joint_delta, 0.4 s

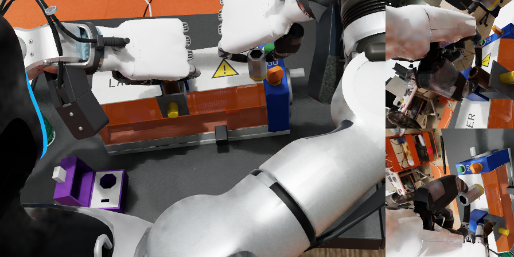R joints -88 -65 55 39 -81 -79 -35, 348 -150 222, 32 0 -95, -2 100 -1, 24, tips 10 84 182, 0 124 182, -11 83 117, -28 85 117, -46 87 119. L joints -71 41 -52 3 47 -27 -35, 359 -17 168, 40 6 -91, -16 99 0, 23, tips 6 -82 183, -4 -124 180, -16 -83 118, -33 -83 117, -51 -87 118. Camera -117 -199 740, 55 19 -81, 11 -98 -16

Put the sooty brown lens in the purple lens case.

R476566476519605487644476t500500500m500500500 L562579550336462604392477r500500500l500500500
